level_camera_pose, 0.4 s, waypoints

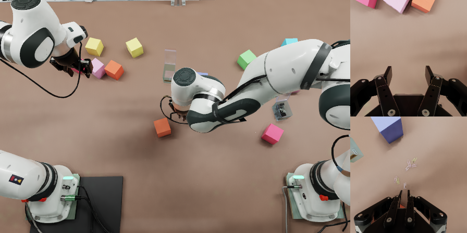R 21 990 369, 0 100 -1, 80 0 -60, 20. L -376 795 473, 0 100 0, 99 0 -11, 63. Camera 1036, -1 94 35, 100 1 0
R505748342500600499580500440020 L406699368500600500599500489063

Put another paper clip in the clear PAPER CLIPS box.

R507756345500600499577500436020 L406699368500600500599500489062
